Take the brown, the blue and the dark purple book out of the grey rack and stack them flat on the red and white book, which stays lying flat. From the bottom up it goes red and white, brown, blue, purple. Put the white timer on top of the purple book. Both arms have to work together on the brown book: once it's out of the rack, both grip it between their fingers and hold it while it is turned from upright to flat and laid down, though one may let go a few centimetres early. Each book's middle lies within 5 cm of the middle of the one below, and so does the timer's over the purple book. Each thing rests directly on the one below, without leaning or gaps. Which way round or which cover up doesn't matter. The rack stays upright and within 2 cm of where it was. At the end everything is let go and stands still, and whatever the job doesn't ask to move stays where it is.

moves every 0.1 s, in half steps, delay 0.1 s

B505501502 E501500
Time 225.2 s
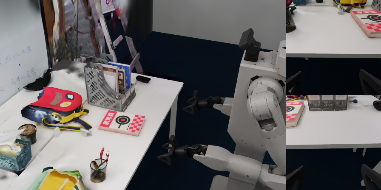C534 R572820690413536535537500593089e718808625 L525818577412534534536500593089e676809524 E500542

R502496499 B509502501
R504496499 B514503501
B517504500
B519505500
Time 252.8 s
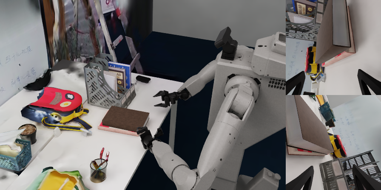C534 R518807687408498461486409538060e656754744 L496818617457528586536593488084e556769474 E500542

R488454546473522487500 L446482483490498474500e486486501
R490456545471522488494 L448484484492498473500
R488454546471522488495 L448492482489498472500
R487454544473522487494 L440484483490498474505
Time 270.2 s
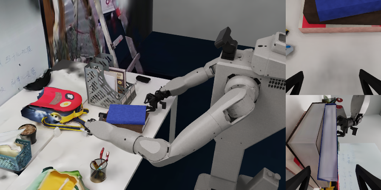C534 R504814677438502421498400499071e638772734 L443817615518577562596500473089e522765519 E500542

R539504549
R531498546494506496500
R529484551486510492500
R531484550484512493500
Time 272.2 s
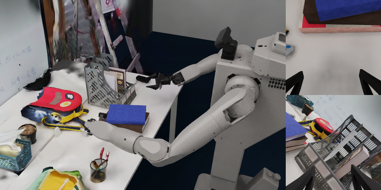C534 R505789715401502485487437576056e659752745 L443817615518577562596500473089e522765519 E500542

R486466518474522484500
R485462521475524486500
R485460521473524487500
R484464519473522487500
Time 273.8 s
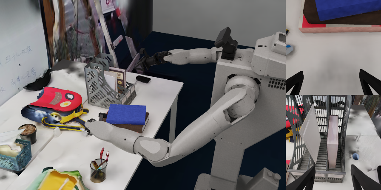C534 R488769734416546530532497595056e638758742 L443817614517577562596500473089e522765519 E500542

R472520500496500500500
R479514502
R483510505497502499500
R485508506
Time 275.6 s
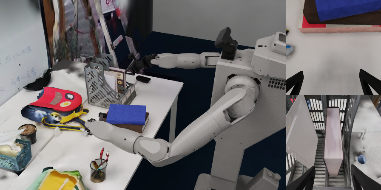C534 R471781738421554529534499594056e621765735 L443817615518577562596500473089e522765519 E500542

R478516509
R486506503
R487504501
R486506501
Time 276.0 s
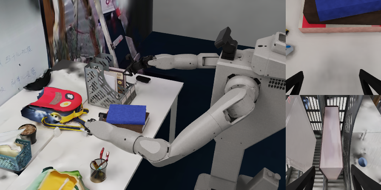C534 R468784741421554530535499594056e618765733 L443817615518577562596500473089e522765519 E500542

R485508506
R487508505
R486506503
R486506503
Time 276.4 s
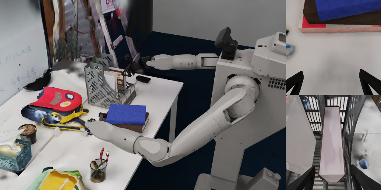C534 R465786741421554530535499594056e616766732 L443817615518577562596500473089e522765519 E500542

R492502501
hold
R497500499499500498460
R498500501499500498460
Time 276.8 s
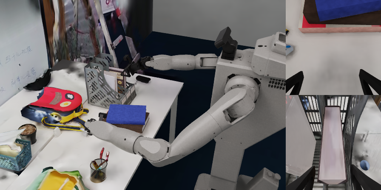C534 R464786742421554530535499594048e615766732 L443817615518577562596500473089e522765519 E500542

R498498501500500500460
R500500500500500500466
R500502500500500500466
R500500500500500500466
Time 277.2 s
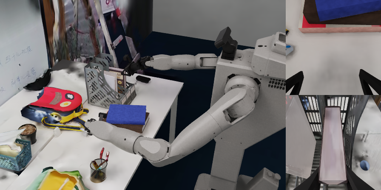C534 R464786742421554530534499594035e615765732 L443817615518577562596500473089e522765519 E500542

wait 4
R504482511
R510464524
R510448520
R511432522
R504420511
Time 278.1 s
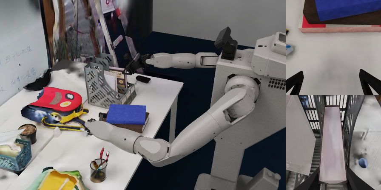C534 R466785743424558528533499594035e615764733 L443817615518577562596500473089e522765519 E500542

R500408504501500508490
R497402503502500510490
R498402505504502509490
R501406508504504509490
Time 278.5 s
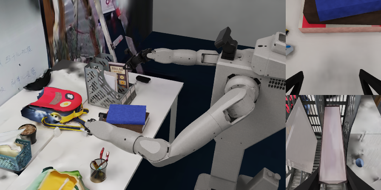C534 R467774743424559527533499594035e616760735 L443817615518577562596500473089e522765519 E500542

R500408504501502508490e498462518
R500410504501500508490e497458520
R501402508503502507490
R499422513506504509490
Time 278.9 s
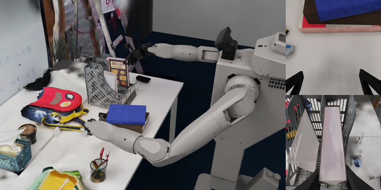C534 R469764742424559527533500594035e615756738 L443817615518577562596500473089e522765519 E500542

R497450508504502509490
R497472503501500508490
R497478503500500506490
R497476503502502506490
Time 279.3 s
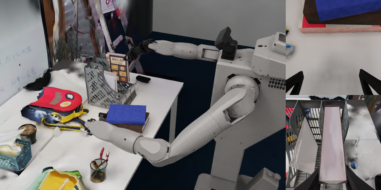C534 R469758743424558528534499594035e615754738 L443817615518577562596500473089e522765519 E500542

R498474505502502506490
R496476501500500506490
R497480503
R500488504
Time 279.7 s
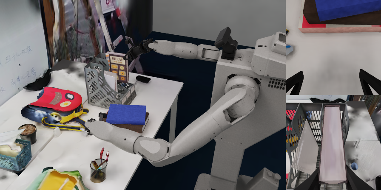C534 R468757743422556528534499594035e615754738 L443817615518577562596500473089e522765519 E500542

R499496503
hold
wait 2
R529498491
R557496482
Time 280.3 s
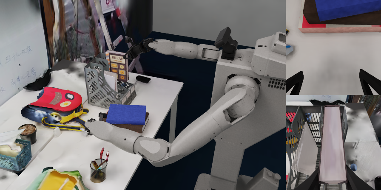C534 R469755743422556529534499594035e616753739 L443817615518577562596500473089e522765519 E500542

R575500477
R554512490
R554514490e552478523
R562506484e561472525
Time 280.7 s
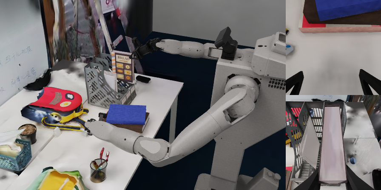C534 R480754740422555529534499594035e626752742 L443817614517577562596500473089e522765519 E500542

R575498477
R554492494
R554504496
R563510486
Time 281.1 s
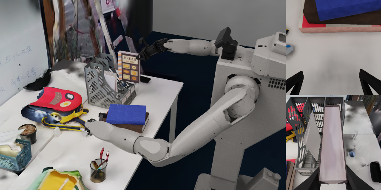C534 R491752736421555529534500594035e637747746 L443817614517577562596500473089e522765519 E500542

R573510472
R554508485
R551508488507494502490
R558510479510486505490
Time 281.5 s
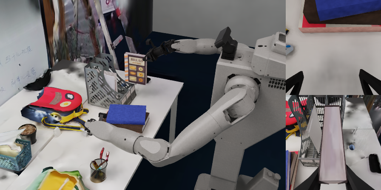C534 R502752731421554527532500595035e648743748 L443817614517577562596500473089e522765519 E500542

R561516470510484503490
R546522474511478502490
R526524479516472509490
R516526474517468511490
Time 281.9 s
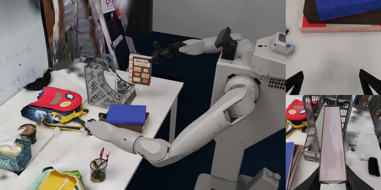C534 R511753725414548519518493598035e660737750 L443817614517577562596500473089e522765519 E500542

R514530475516470509490
R506528478516470509490
R503524480515470511490
R498524484516472513490
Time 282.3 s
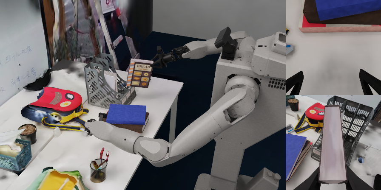C534 R513757717408539501493482598035e666733750 L443817614517577562596500473089e522765519 E500542

R498526484516472513490
R496528484516472513490
R495526483514472514490
R495524483513472516490
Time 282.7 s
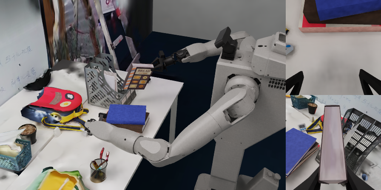C534 R512760712406531483473468591035e668733749 L443817614517577562596500473089e522765519 E500542

R493522481513472516490
R492524480513474516490
R491524476512474519490
R489522478512474521490
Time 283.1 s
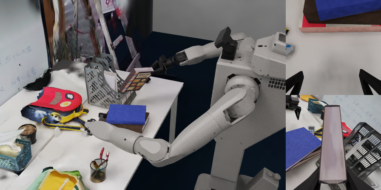C534 R511764707409523465459453578035e666736749 L443817614517577562596500473089e522765519 E500542

R488524479512474519490
R488524479510474520490
R485520478511476522490
R483518479509476524490
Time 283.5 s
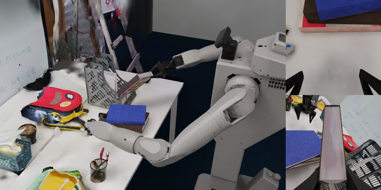C534 R510769702416516448451437560035e662742748 L443817614517577562596500473089e522765519 E500542

R481516479509476524490e466552485
R479518480508478525490e461554483
R477522479506480526490
R477532479505480524490
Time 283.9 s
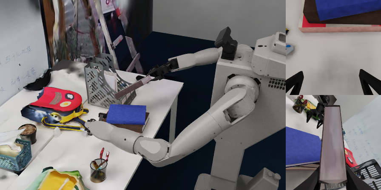C534 R508773697427510433452422540035e655751745 L443817614517577562596500473089e522765519 E500542

R473526480506480526490
R469518480505480528490
R467514481503482529490
R467514481503482529490
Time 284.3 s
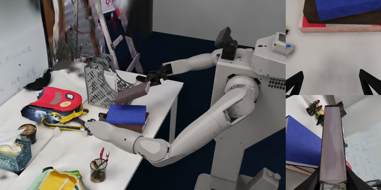C534 R505782693440509421460411521035e645759742 L443817614517577562596500473089e522765519 E500542

R467516481503482531490
R466520483503488531490e403376542
R473504491501488525490e394336554
R464506501506482536490e371334544
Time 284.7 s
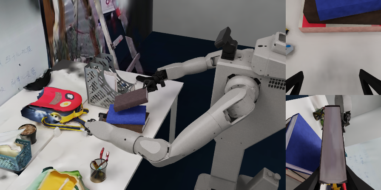C534 R502790686448508415468406511035e636762740 L443817614517577562596500473089e522765519 E500542

R460526503512476547490e357364524
R460550501519470553490e353402504
R467552504519470548490e366420497
R473556502515470544490e379448487
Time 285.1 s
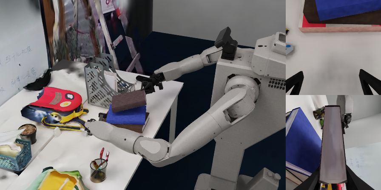C534 R499793685451506413477403506035e628755742 L443817614517577562596500473089e522765519 E500542

R478550504510472537490e398470482
R480538508505480530490e420490478
R481526505502486521490e446508478
R480514499495496510490
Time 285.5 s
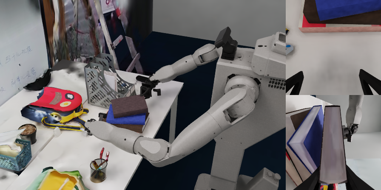C534 R497803686462507408493400495035e616751740 L443817614517577562596500473089e522765519 E500542

R487512494493502505490
R496514495493502503490
R497518499494504502490
R497520497494504502490
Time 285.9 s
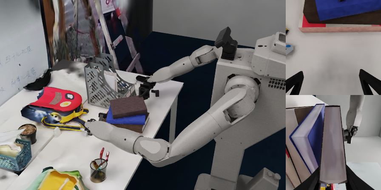C534 R495804686465506407497400495035e612753737 L443817614517577562596500473089e522765519 E500542

R497522497e501530487
R500520494496502501490e504528488
R500516496
R506516498495502498490
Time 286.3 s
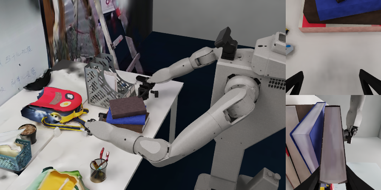C534 R494805685464505407499400495035e611756736 L443817614517577562596500473089e522765519 E500542

R504514499
R502510499
R504512499
R503510497
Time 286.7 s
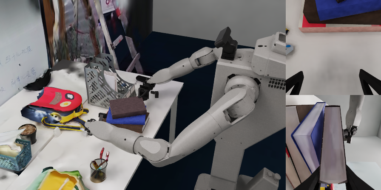C534 R494806685464504407499400496035e611756736 L443817614517577562596500473089e522765519 E500542

R501508497
R500506500
R500504500
hold
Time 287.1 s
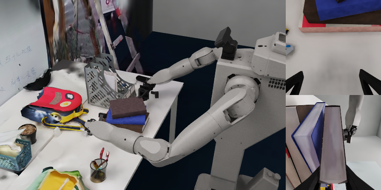C534 R494806685464503407499400497035e611756736 L443817614517577562596500473089e522765519 E500542

hold
R500504500
R500506500
R499506498501500502540
R499502498499500503540
R500500500498500501540
R499498503500502500519
R501502504
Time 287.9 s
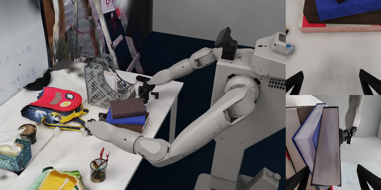C534 R494806684464502407499400498077e611756735 L443817614517577562596500473089e522765519 E500542

R501502504
R501502504
hold
R509500522
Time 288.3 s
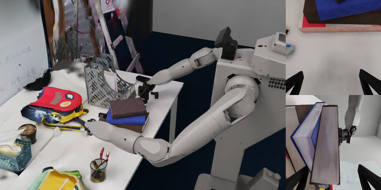C534 R494806684464502407499400498078e611756736 L443817614517577562596500473089e522765519 E500542

R517502543
R531500557502500499500
R543502565505500496500
R536492554504500499500
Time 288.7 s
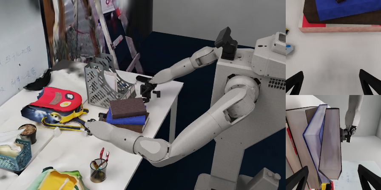C534 R499808691464504407498400497078e614754738 L443817614517577562596500473089e522766518 E500542

R541480527508500499500 L497504499
R555482502514498497500 L496504495e499502503
R570486487516498496500 L499496498e501490504
R544488498510500498500e556492510 L497488499e501488504
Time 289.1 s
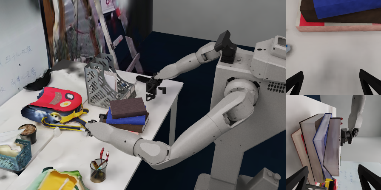C534 R509805695464512407495401489078e625749745 L444819615518577561596500473089e521769518 E500542

R547490505509502496500e561494508 L497492499e503490507
R562494493512502493500 Le504492509
R584498484516498492500 Le504494509
R553498499509500494500 Le504494509
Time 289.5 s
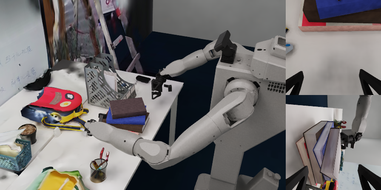C534 R520802694464521409493402480078e637745748 L443818614517577562596500473089e521768517 E500542

R546490501509500496500 Le504496509
R557490491516500496500 Le504496509
R566480487514500497500 L500504500e504496509
R544486502509502496500 Le504496511
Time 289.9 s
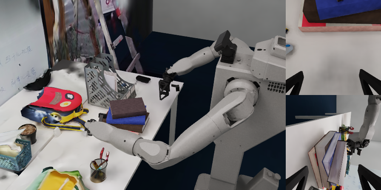C534 R532802692466531411489405471078e648740750 L443817614517577562596500473089e521768517 E500542

R537494501507500497500 Le504496509
R535496495507500497500 Le504496509
R535492491507498497500 Le504496509
R529494497507500497500 Le504496511
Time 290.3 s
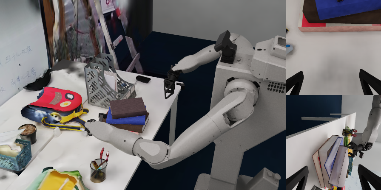C534 R539801692466537414486407466078e656736751 L443817614517577562596500473089e521768517 E500542

R522494500 Le506496509
R518496497504500499500 Le506496509
R516500496 Le506496509
R514498497504500500500 Le506496509
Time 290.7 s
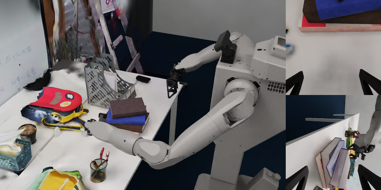C534 R544800692467541415485409462078e661734751 L443817614518577562596500473089e521768517 E500542

R514498497 Le506496509
R514498499504500499500 Le506496509
R510500498 Le506496509
R504500499 Le506496509
